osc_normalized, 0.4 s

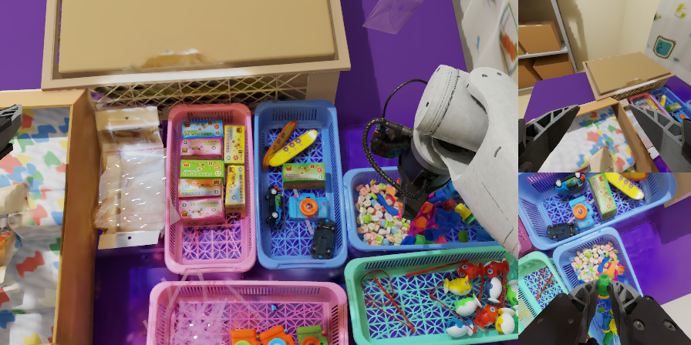R 458 -234 89, 5 6 -100, 94 -33 3, 16. L 462 309 288, 78 -21 -59, -24 -97 2, 79. Camera 95 -35 948, 41 2 -91, 5 -100 0

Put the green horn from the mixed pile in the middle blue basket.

[-0.165, 0.647, -0.005, 0.009, 0.034, 0.470, 0.99, 0.000, 0.000, 0.000, 0.000, 0.000, 0.000, -1.00]
